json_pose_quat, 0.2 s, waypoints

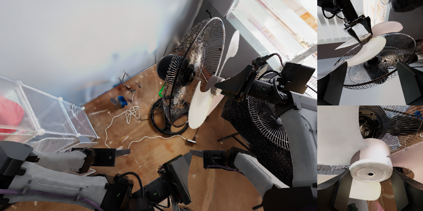R 270 -229 219, 53 76 -38, 3 -47 -88, 64. L 18 -82 241, 47 -86 -18, -12 14 -98, 87. Camera 57 -9 726, 27 2 -96, 2 -100 -2
{"right": {"position": [0.270, -0.229, 0.219], "rotation": [0.500, -0.822, 0.128, -0.242], "gripper": 0.064}, "left": {"position": [0.018, -0.082, 0.241], "rotation": [0.146, -0.205, 0.741, -0.622], "gripper": 0.087}}

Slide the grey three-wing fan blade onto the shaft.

{"right": {"position": [0.266, -0.226, 0.229], "rotation": [0.513, -0.815, 0.121, -0.240], "gripper": 0.023}, "left": {"position": [0.018, -0.083, 0.241], "rotation": [0.146, -0.204, 0.742, -0.622]}}
